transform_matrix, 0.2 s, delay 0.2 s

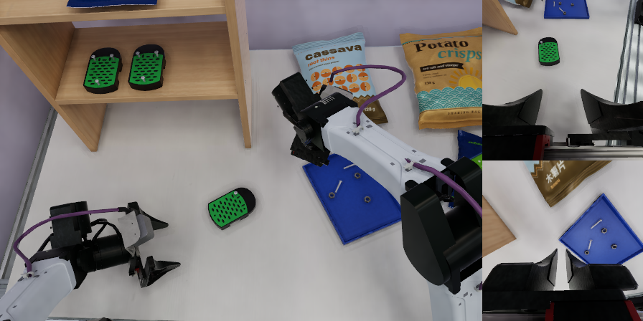R 400 -86 72, 41 -13 -90, -42 -91 -6, 17. L 206 206 59, 36 -85 -38, -92 -40 2, 83. Camera -14 -12 852, 46 9 -88, 4 -100 -8
right matrix: 0.810 -0.417 0.413 0.400 -0.401 -0.907 -0.129 -0.086 0.428 -0.061 -0.902 0.072; gripper: 0.017
left matrix: 0.168 -0.918 0.359 0.206 -0.346 -0.396 -0.851 0.206 0.923 0.019 -0.384 0.059; gripper: 0.083

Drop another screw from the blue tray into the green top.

right matrix: 0.717 -0.689 0.107 0.392 -0.682 -0.725 -0.094 -0.130 0.142 -0.005 -0.990 0.057; gripper: 0.021
left matrix: 0.168 -0.919 0.358 0.206 -0.345 -0.395 -0.852 0.206 0.924 0.019 -0.383 0.059
